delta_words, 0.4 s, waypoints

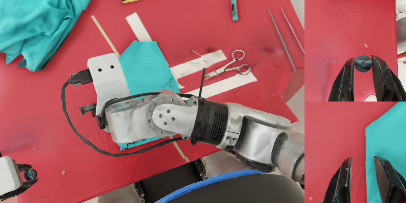R -87 714 117, -33 90 28, 92 24 30, 24. L -202 681 -4, 62 75 25, 39 -1 -92, 17. Camera 749, 0 99 17, 100 0 0

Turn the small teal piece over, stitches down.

R right 1 down 27 away 1 ccw 1 tipright 1 close 24 L right 0 tipaway 0 close 14
